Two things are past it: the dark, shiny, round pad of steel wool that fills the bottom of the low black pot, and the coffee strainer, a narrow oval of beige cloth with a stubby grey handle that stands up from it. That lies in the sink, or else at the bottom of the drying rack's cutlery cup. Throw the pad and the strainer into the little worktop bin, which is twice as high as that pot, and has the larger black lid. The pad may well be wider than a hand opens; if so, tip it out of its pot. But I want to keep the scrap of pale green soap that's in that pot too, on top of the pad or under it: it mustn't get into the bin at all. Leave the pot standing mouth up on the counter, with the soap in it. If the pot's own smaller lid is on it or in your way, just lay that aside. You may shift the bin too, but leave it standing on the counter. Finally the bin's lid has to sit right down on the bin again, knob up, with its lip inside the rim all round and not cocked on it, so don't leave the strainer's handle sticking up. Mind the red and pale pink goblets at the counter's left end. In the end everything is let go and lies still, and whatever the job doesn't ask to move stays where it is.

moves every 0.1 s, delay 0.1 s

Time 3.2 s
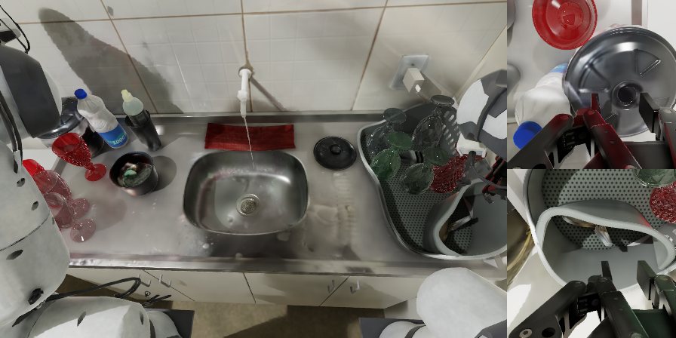C557 R616639322514599498553494585031e540535231 L330632401500600505401499512043e407550305

R507514499500507501500 L493508512
R506511500499506501500 L494507510498500500500
R505508500499505501500 L496506508
R504506500500503501500 L497504507
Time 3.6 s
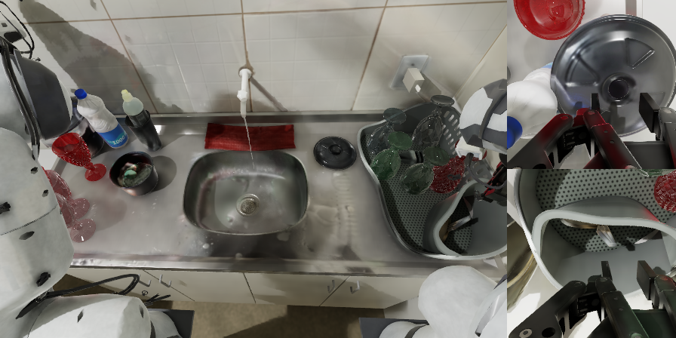C557 R619645321512599496561496579031e544533237 L328636405500600501401499513043e403557311

R505506500500503500500 L497503506499500499500
R504506499500503500500 L496504505
R504506499500503500500 L497504506
R504506500500503500500 L498504506499500500500
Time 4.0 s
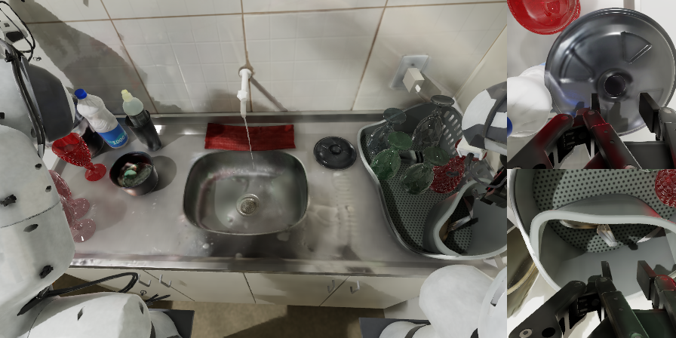C557 R620648321510599496565496576031e546532239 L326637407500600500401500513043e401560313

R502504500 L499503503
R501502501
hold
hold
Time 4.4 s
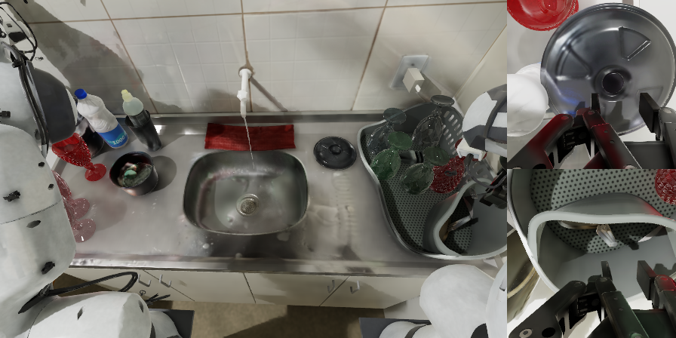C557 R621649321510599496567497575031e547532240 L326639409500600499401500513043e400563314

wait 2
R503512499500499500500 L500502500
R505525498500497500500 L500505500500500499500
R506534497 L499508499500500498500
R506531498 L499509500
